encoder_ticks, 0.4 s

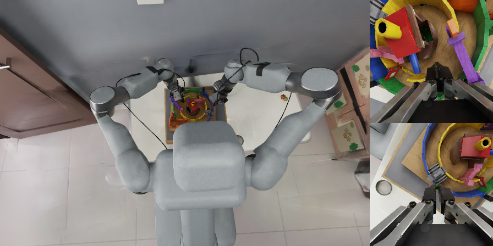R joints 58 52 -111 101 40 -4 -55, 402 -138 236, -11 19 -98, 84 55 1, 8. L joints -19 -62 72 -75 -4 -33 64, 475 39 146, -17 -29 -94, -28 93 -24, 0. Camera -43 50 1316, 31 -1 -95, -5 -100 0
2713,2643,785,3200,2503,2001,1428,8,1827,1345,2868,1199,2008,1677,2780,0

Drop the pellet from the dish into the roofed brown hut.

2678,2709,831,3152,2582,1932,1444,5,1827,1345,2868,1199,2008,1677,2780,0
